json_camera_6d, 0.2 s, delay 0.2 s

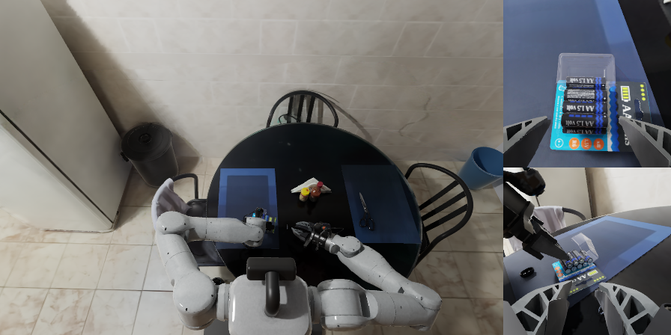R 202 275 1308, -78 -27 56, 60 -55 57, 28. L 34 260 1371, 9 4 99, 98 15 -10, 64. Camera 1331, 0 -56 -83
{"right": {"position": [0.202, 0.275, 1.308], "rotation": [-0.156, -0.788, -0.596, 0.602, -0.554, 0.575], "gripper": 0.028}, "left": {"position": [0.034, 0.260, 1.371], "rotation": [0.157, -0.987, 0.027, 0.983, 0.153, -0.097], "gripper": 0.064}}

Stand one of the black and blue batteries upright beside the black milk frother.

{"right": {"position": [0.210, 0.270, 1.302], "rotation": [-0.123, -0.780, -0.614, 0.596, -0.552, 0.583], "gripper": 0.029}, "left": {"position": [0.033, 0.268, 1.370], "rotation": [0.154, -0.988, -0.012, 0.983, 0.155, -0.102], "gripper": 0.063}}
